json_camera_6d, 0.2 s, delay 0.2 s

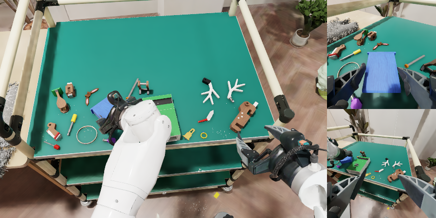R 217 58 623, -33 -43 84, 92 -33 20, 86. L -160 13 807, -49 -11 86, 74 -58 35, 76. Camera 746, 1 -51 -86
{"right": {"position": [0.217, 0.058, 0.623], "rotation": [-0.189, -0.842, -0.506, 0.924, -0.327, 0.199], "gripper": 0.086}, "left": {"position": [-0.160, 0.013, 0.807], "rotation": [-0.464, -0.806, -0.368, 0.736, -0.582, 0.345], "gripper": 0.076}}

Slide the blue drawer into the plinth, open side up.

{"right": {"position": [0.217, 0.058, 0.623], "rotation": [-0.189, -0.842, -0.506, 0.924, -0.326, 0.199], "gripper": 0.086}, "left": {"position": [-0.149, 0.001, 0.784], "rotation": [-0.287, -0.825, -0.487, 0.874, -0.433, 0.219], "gripper": 0.035}}
